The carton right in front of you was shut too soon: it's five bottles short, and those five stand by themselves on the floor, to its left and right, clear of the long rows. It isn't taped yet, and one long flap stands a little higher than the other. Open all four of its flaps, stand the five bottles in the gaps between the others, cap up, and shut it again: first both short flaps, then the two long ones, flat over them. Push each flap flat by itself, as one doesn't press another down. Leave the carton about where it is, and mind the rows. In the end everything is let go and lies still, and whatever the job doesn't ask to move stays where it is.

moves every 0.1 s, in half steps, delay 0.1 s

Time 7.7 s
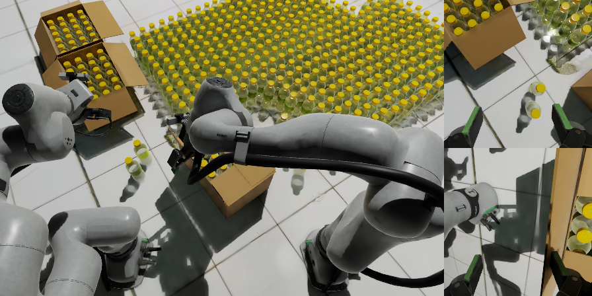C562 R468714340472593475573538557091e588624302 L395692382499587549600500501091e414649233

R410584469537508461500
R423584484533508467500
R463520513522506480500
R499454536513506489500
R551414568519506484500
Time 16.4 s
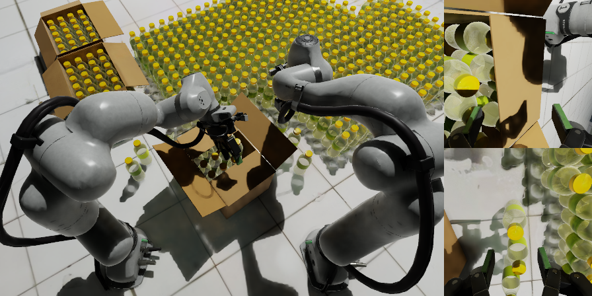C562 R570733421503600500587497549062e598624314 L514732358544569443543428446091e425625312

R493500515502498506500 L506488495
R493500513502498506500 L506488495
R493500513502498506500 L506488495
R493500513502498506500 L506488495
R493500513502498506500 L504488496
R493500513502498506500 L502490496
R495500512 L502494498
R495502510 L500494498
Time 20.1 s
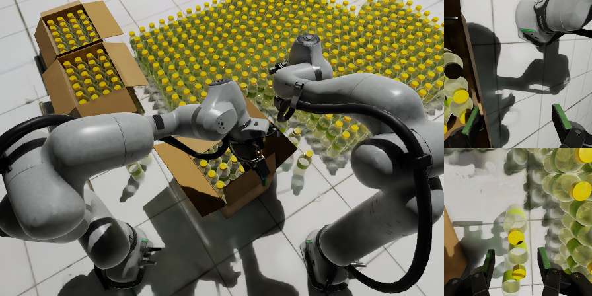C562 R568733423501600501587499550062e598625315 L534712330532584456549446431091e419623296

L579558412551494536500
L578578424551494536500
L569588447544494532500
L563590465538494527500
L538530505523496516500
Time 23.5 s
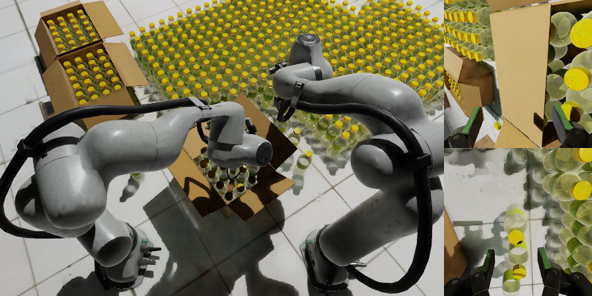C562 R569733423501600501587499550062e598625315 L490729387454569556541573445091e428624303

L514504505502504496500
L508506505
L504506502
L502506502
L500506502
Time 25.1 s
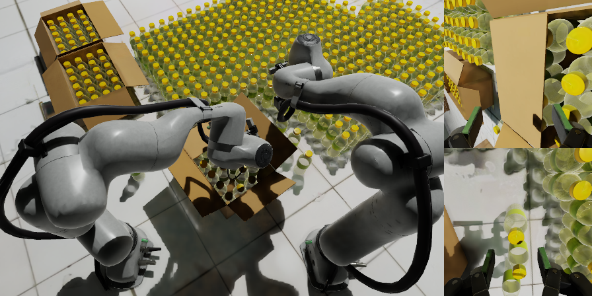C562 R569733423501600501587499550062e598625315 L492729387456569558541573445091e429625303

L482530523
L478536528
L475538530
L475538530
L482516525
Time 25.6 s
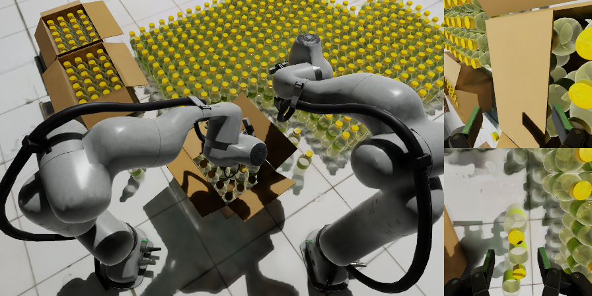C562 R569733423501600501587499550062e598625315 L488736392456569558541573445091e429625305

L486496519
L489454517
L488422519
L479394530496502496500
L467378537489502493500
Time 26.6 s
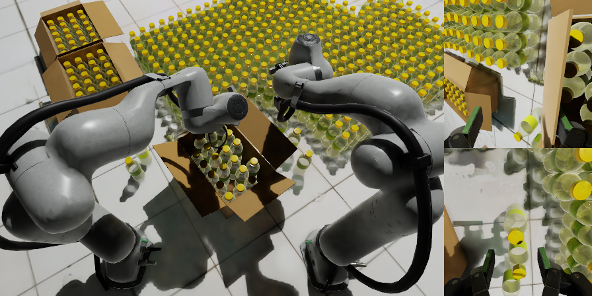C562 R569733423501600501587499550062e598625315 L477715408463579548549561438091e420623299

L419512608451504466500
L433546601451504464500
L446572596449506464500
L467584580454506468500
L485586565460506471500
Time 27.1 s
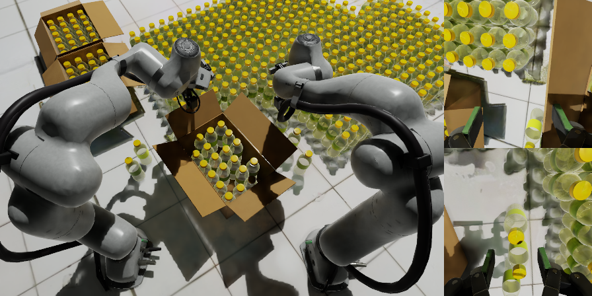C562 R569733423501600501587499550062e598625315 L457721427485597519561524424091e418624308

L499516538474506480500
L507444515485506487500
L483398464491500493500
L456380420490496495500
L424408375488488495493
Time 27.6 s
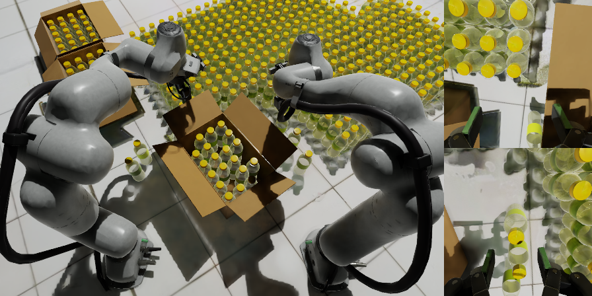C562 R569733423501600501587499550062e598625315 L454720431492599510563513423091e418625315

L402444349489484493493
L392476331489480491490
L390496322489478491500
L395500319489476491492
L399500319491476491500
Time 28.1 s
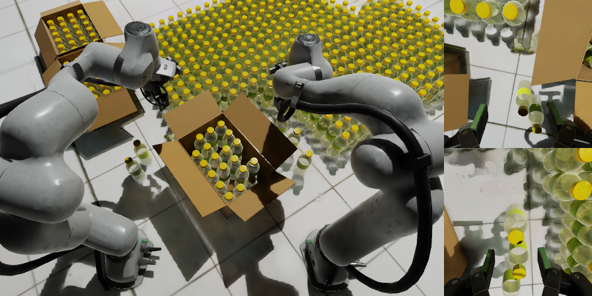C562 R569733423501600501587499550062e598625315 L435711409491600504571509430079e409622292

L400500321493476489492
L400502325493476489500
L407532336495476492492
L414560348495478492500
L441590383495480494494
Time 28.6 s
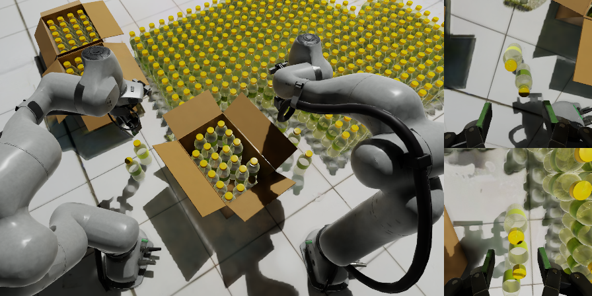C562 R569733423501600501587499550062e598625315 L412715378494600497583503444066e403628265

L465608415495482494500
L490598453498486496500
L500584476498490496500
L505550490498494496500
L504524496
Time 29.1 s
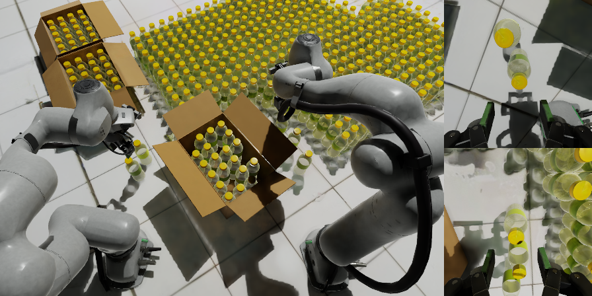C562 R569733423501600501587499550062e598625315 L407731368496600494588501452064e402632256

L504506500
hold
hold
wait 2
L504498502
L504498502
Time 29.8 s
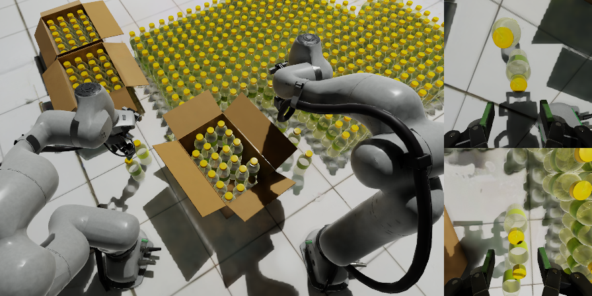C562 R569733423501600501587499550062e597625315 L407733367497600494589500453064e402631257

L506498502
L506498500
L506498500
L506498500
R502534498 L506498500
R502568496 L508498501
R502588496 L506498500
R500598504 L504498500
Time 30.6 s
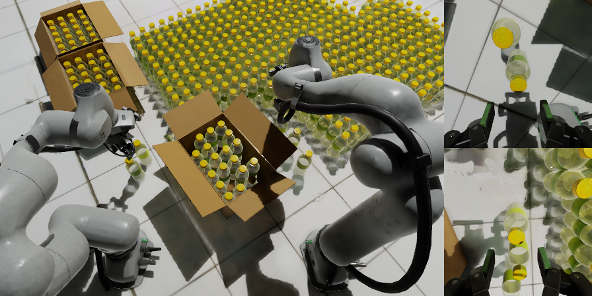C562 R569736422501600500587499550062e597625315 L407733367497600494588499453064e402631257

R499582508502500502490
R497564510502500504490
R497540512504500504460
R497526512504498504460
R497516512504498504460
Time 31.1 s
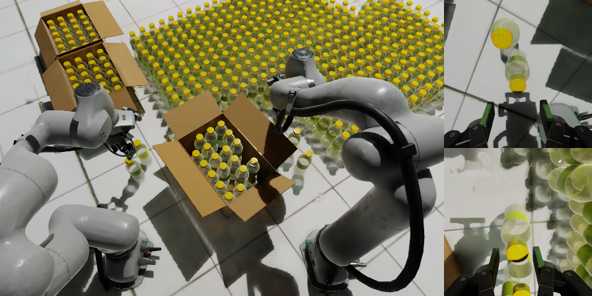C562 R569747421503600499587498549040e594626320 L407733367498600494588499453064e402631257

R497514512504498504460
R497512512504498504470
R497512512504498504471
R497480512504498504471
R497448512504498504490
R497394512504498504490
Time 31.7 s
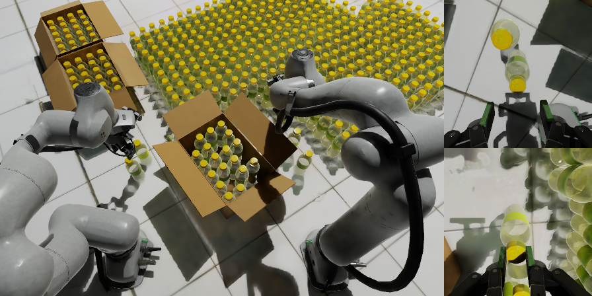C562 R569747421502600499587498549029e595626319 L408733368498600494588499453064e401631257

R497346508
R501314508
R505300506
R507302507504496500490
R509308507
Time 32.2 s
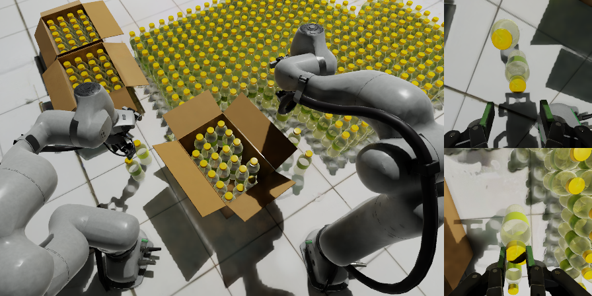C562 R568716421499600500586501550029e600624311 L408733368498600494588499453064e401631257

R505316506
R502320504502496496490
R479334482502496496490
R459346461502494496490
R432386428502496496490
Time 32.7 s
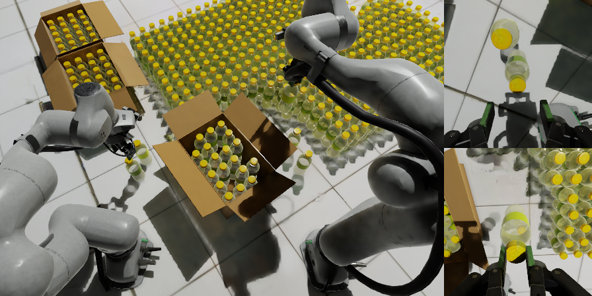C562 R565684417499600499585501553029e603623304 L408733367498600494588499453064e401631257

R412420404502496496490
R401456385504496496490
R396480377504496498490
R398494369504496498490
R403502366
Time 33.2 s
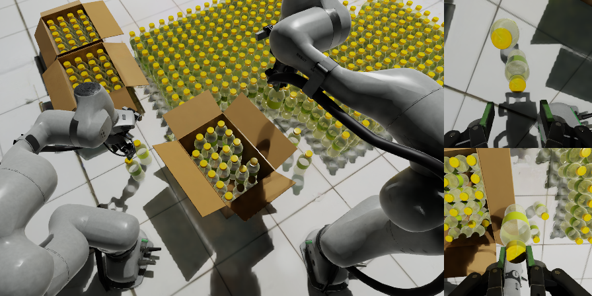C562 R545673395501600499583500555029e605622295 L407733367498600494588499453064e401631257

R401502365504496500490
R399502365
R395502363502496504490
R393504363500496506490
R398528373500498506490
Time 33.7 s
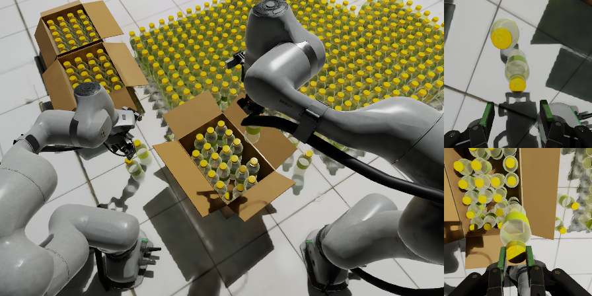C562 R527673371503600501581497558029e608622288 L407733367498600494588499453064e401631257

R403550382500498506490
R427582418500498506490
R446602449499498508490
R467596481499500508490
R482582497501502508490
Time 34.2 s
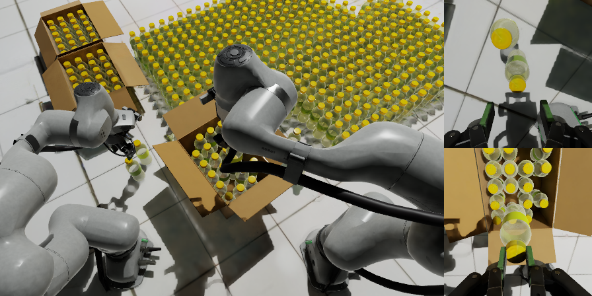C562 R513687351504600500579496561029e608623284 L408733367498600494588499453064e401631257

R488548503501502508490
R488522503501502510490
R486502503501500510490
R484494503501500510490
R484494503501500510490
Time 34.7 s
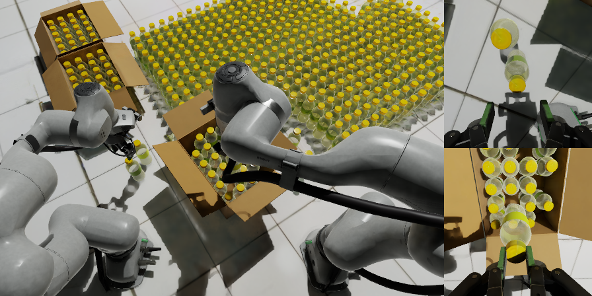C562 R513694351505600500580496560029e608623284 L408733367498600494588499453064e401631257

R484496503501500510490
R484496503501500510490
R484498503501500510490
R484498503501500510490
R486498503501500510490
R486498503501500510490
R486496503501500510490
R484496503501500508490
R484496505501500508490
R484498505501500508490
R490514497501500508490
R499532492501502508490
R497546492501502510490
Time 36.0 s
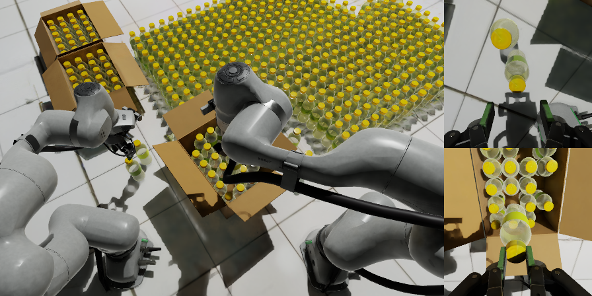C562 R514694351504600500580496560029e609623283 L408733367498600494588499453064e401631257

R495552494501502510490
R492542497501500510490
R490530499501500508490
R488514501501500510490
R486502501501500510490
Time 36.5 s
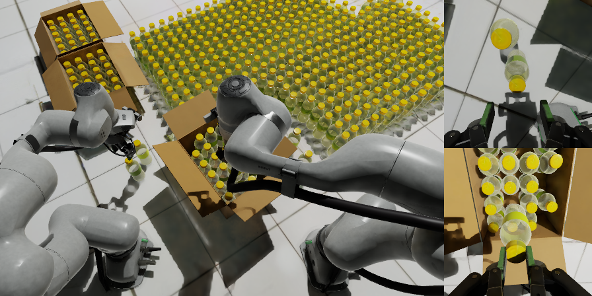C562 R515703349505600500580496560029e610623282 L408733367498600494588499453064e401631257

R484498503501500510490
R484496503501500510490
R484496503501500510490
R484496503501500508490
R486496503501500508490
R490498501501500508490
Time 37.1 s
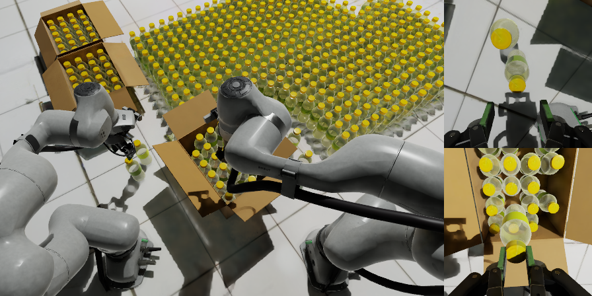C562 R514703349503600500580497560029e610623282 L408733367498600494588499453064e401631257

R490498501502500506490
R492498501502500506490
R492498501
R492498503
R492498503
R492498503
R492498503
R492498503
R494498502
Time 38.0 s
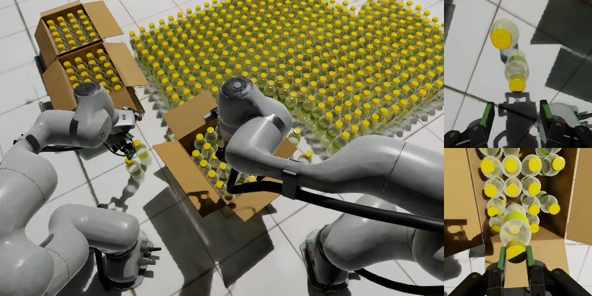C562 R514703349501600501580498560029e610623282 L408733367498600494588499453064e401631257

R496500502
hold
hold
hold
hold
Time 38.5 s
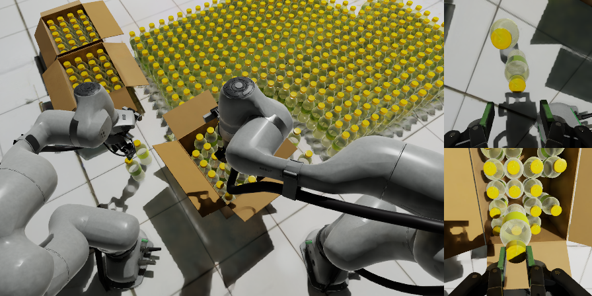C562 R513703349500600501580499559029e610623281 L408733367498600494588499453064e402631258

R500520502 L502534502
R500542502 L504570504
R500576500 L504588504
R502604500 L502596502
R500626502 L500576502502502502494
R500638502 L498556502502502502494
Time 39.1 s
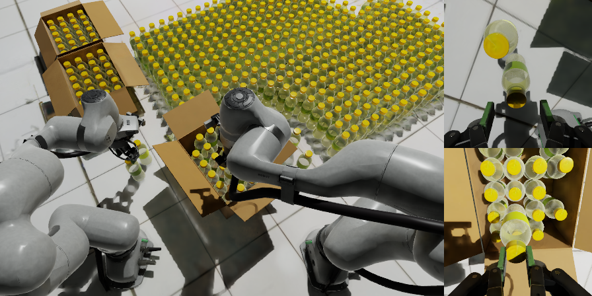C562 R513716349499600502580499559029e609623282 L408745368498600492588498453063e402628264

R500638504 L496534502504500502490
R498636504 L496520502504500502494
R496618504 L496512502506500502460
R494602502 L496508502506500502460
R494578502 L494508502506500502460
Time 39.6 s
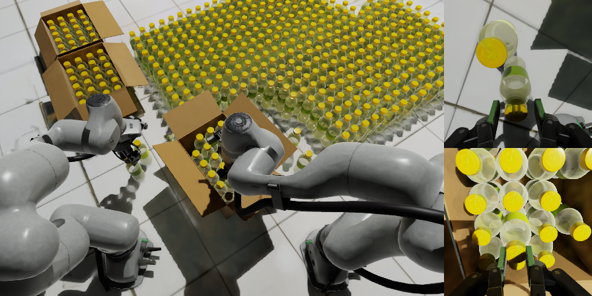C562 R514737349499600502580499559029e604622287 L409748368498600492588498453045e403627268

R494562502 L494508500506500502460
R496540502498500498514 L494506500506500502469
R496524502498500498514 L494506500506500502471
R498514502498500498514 L494474500506500502471
R500512498498500496508 L494442498506500502471
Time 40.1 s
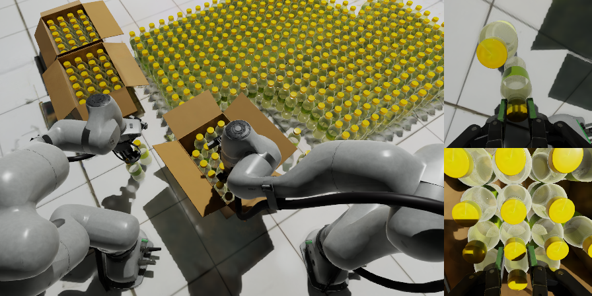C562 R513746350499600502580500559039e599622291 L409748368498600492588498453029e403627267

R500488498 L494390498
R500464498 L496342500506500500490
R500416496 L500312502508498501490
R506378495497500494500 L504300500508496501490
R524348504497500494500 L504300496508492501490
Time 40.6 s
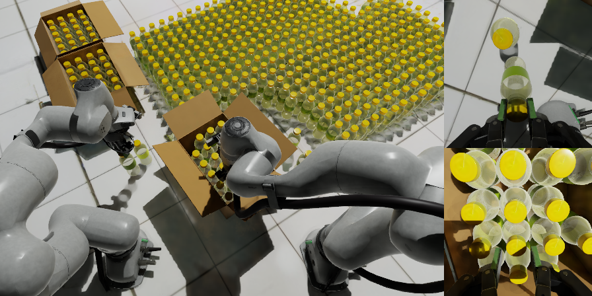C562 R512737351498600502580500559043e603622288 L407724368498600492589498454029e402631258

R541334515 L504304496506490502490
R578362547496506496500 L508310499504488502490
R609396571494512496500 L514312503502484502490
R635446593495516494505 L545326514502482502490
R648480605495518494505 L572338526502482504490
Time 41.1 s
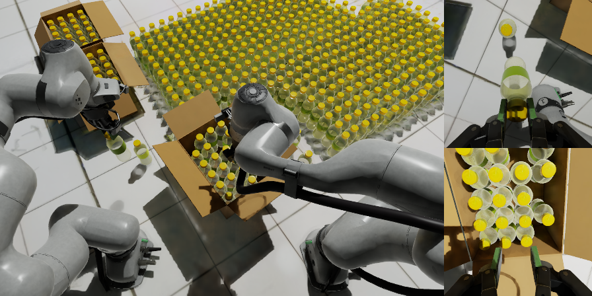C562 R523711360496600503585502553043e611624279 L410690367500600494591498458029e402633254

R654500609495518492508 L613380541500482504490
R656512605495518490500 L642416552498480504490
R656514603495518490505 L664454560498480504490
R656514601495518490500 L671476562496480504490
R654516603495518490505 L671486562498480504490
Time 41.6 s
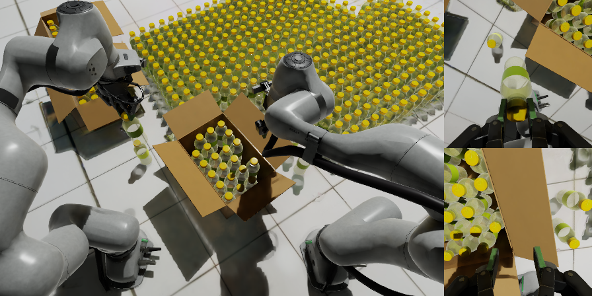C562 R548709380496600503591502541053e613624278 L432675372500600494593498464029e407628263

R650518609495518490500 L671488564500480504490
R638546608495518492506 L671486566502480502490
R625572609495518492500 L673484568504480502490
R593606586493516491500 L677484569504480500490
R565626564493514489500 L679486571504480500490
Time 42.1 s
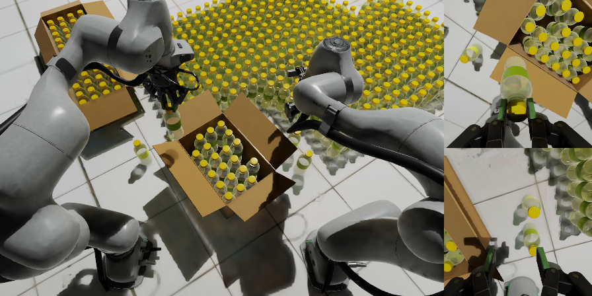C562 R574714397496600503596503526059e611623283 L464675380498600492596499472029e413623281

R535620539493510489500 L671512568504480498490
R518606520495506490500 L663536568502480498490
R511572509497504492500 L622568556504482500490
R510542503497502492500 L582588547504482502490
R510524501497502494500 L543580534506486502490
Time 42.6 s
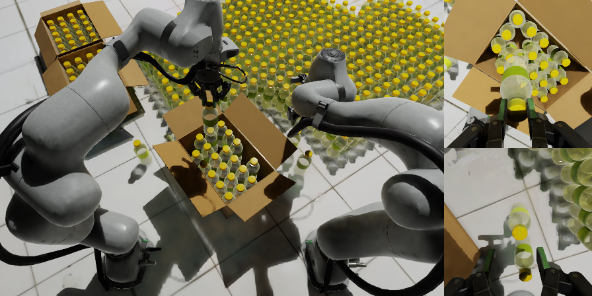C562 R579730404498600502598502521059e607622294 L494685389500599490598498480029e421623301

R510516501498502494500 L518564524508486503490
R510516501498502494500 L503534516510490503490
R510516501498502494500 L497510510512492503490
R510516501497502494500 L495496508514492503490
R510516499497502494500 L495490508514492503490
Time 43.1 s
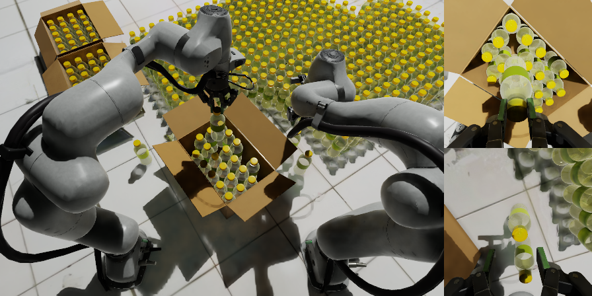C562 R579730404498600502598502521059e607622294 L497694391501599488599497483029e423624307

R510516499497502494500 L496492506514494503490
R510516499497502494500 L494492505512494503490
R510516501497502494500 L494492505512494503490
R510516501497500494500 L494492505512494503490
R510516501497500494500 L494492505512494503490
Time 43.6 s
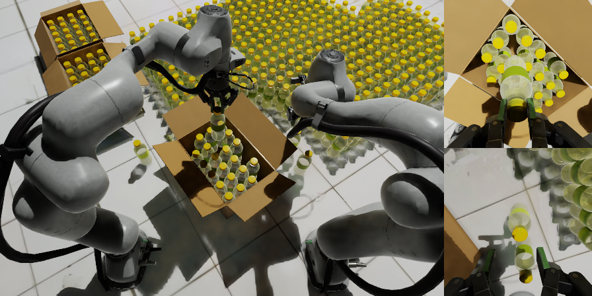C562 R579731404498600502598502520059e607622295 L497694392501599488599497483029e423624306

R510514501497500494500 L494492505512494503490
R510514501498500494500 L494492502510494503490
R510514501498500494500 L496494498508496503490
R510514501498500494500 L496496498
R510514501498500494500
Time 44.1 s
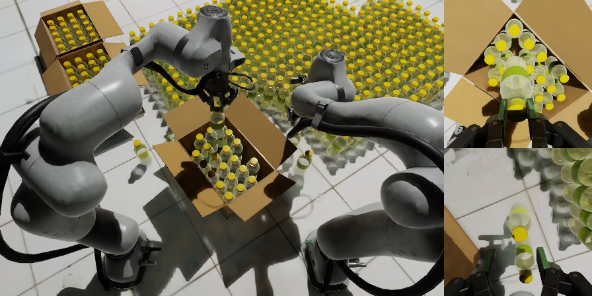C562 R579731404498600502598502520059e607622295 L497693392500600493599499486029e422624305

R510514501498500494500
R508512501
R506510502
R502506502
hold
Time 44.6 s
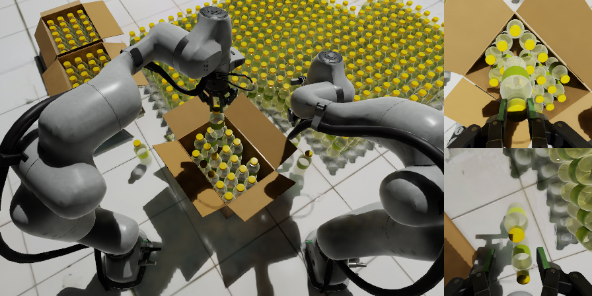C562 R581732404500600501598500520059e606622296 L496693392500600493599499486029e422623304

hold
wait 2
R500534504 L504524500
R499570508 L506550502
R500588504 L504582500
R498592500 L504604498
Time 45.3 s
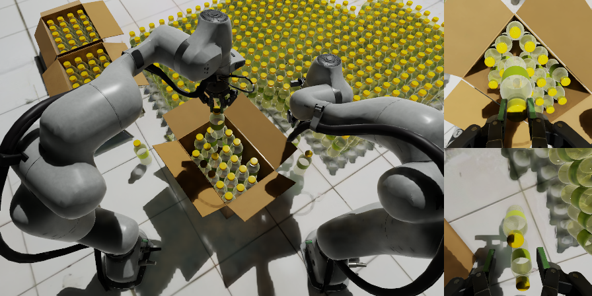C562 R581739405501600502598499520059e605622299 L497698392500600494599499486029e422623304

R498570500 L502620498
R496546500 L502626500
R496522500498498502493 L502632500
R496508500500498502493 L502636500
R494500500500498502460 L504634500
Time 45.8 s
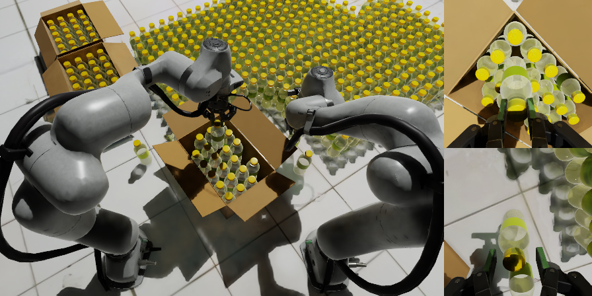C562 R581749404502600501598498520052e603623305 L497721392500600494599499486029e423624308

R494498500500498502460 L502632500
R494498500500498502460 L502616502
R494498500500498502460 L502602502
R496498500500498502470 L502576502
R496496500500498502470 L502558502
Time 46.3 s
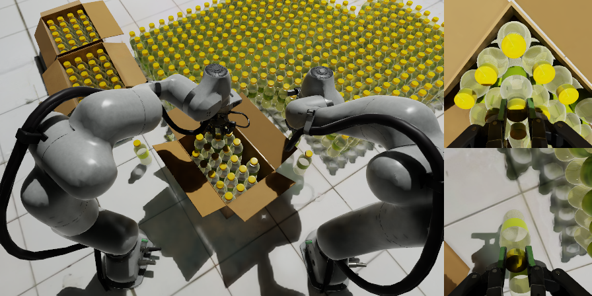C562 R581749405502600501598498520030e603623305 L497743392500600494599499486029e426626314

R496466498500498502470 L502536502498500502514
R496434498 L502520502498500502514
R496382498 L502510500498498500514
R496334496 L502506500498498500508
R497302492500510502490 L502482498
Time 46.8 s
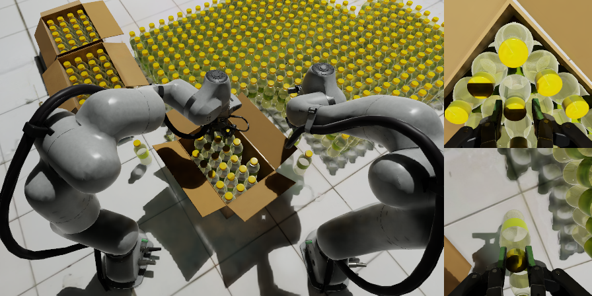C562 R581741405502600500598498520030e604622301 L497746393500600494599499486043e426627316

R497288490500522502490 L500458498
R497290486500534502490 L500414496
R499294486500542500490 L497376492
R497300486498546500490 L481348488494500502500
R493304485498548500490 L463336485494500500500
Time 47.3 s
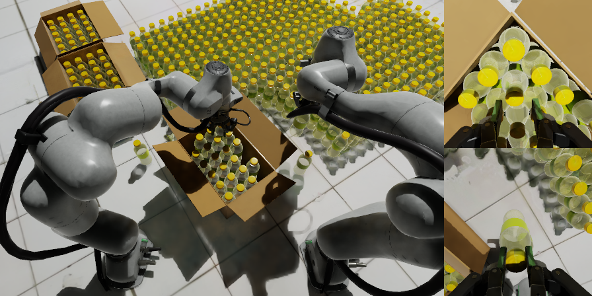C562 R581705405501600502600499499030e608622290 L497731394499600497599500487043e424625310

R464316475496548500490 L417362483494500500500
R435326465496548502490 L377392482494500498500
R392364447496548502490 L343442479492498497505
R361398432496546504490 L323478475492498497505
R342438421496546506490 L318504469494498498507
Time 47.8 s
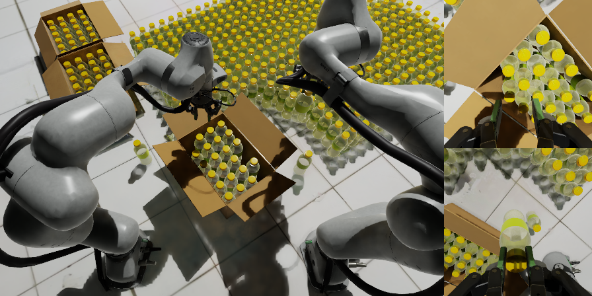C562 R569678400503600503594498467030e606622286 L476709394498600498599501490048e418623294

R335462414494546505490 L318514463494498496500
R335476410494548505490 L323514461496498496505
R335480408494548505490 L325512461498500494500
R344504415494548505490 L326512466498500494505
R354528422494546505490 L326514470500500496500
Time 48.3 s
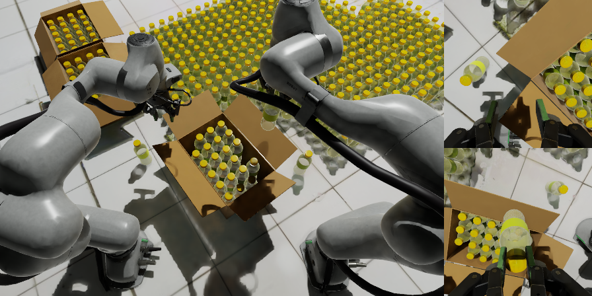C562 R539677386503600503579499439030e602623285 L441710391499600498600500494054e412623280

R388560443493542507490 L336544472502500498505
R419584463495538508490 L349572478
R456582476495530508490 L393604481502502498500
R477568484495524508490 L431620484
R485534485495514508490 L467610487498502498500
